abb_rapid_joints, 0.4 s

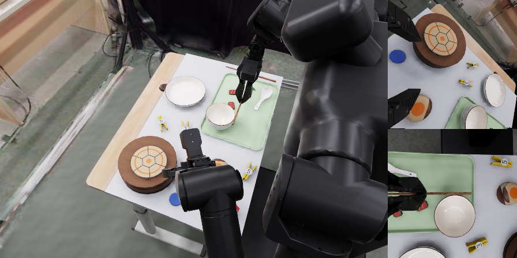R joints 1 -101 44 -142 -21 36 28, 208 -321 87, 0 14 -99, 100 0 0, 5. L joints -1 37 -30 -149 32 89 7, 302 65 120, 42 -33 -84, -78 -61 -15, 102. Camera 128 427 909, 21 -54 -82, -93 -36 0
T_ROB_R: MoveAbsJ [1.4,-101.4,44.5,-142.2,-21.0,35.9,28.0], vmax, fine, tool0;
T_ROB_R: g_MoveTo 4.7;
T_ROB_L: MoveAbsJ [-1.3,36.8,-29.6,-149.1,32.0,89.3,7.0], vmax, fine, tool0;
T_ROB_L: g_MoveTo 102.3;

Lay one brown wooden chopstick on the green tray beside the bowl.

T_ROB_R: MoveAbsJ [9.5,-93.4,45.2,-138.6,-13.0,38.0,24.9], vmax, fine, tool0;
T_ROB_R: g_MoveTo 0.0;
T_ROB_L: MoveAbsJ [-38.0,28.4,-63.0,-113.7,100.6,88.3,67.1], vmax, fine, tool0;
T_ROB_L: g_MoveTo 101.8;
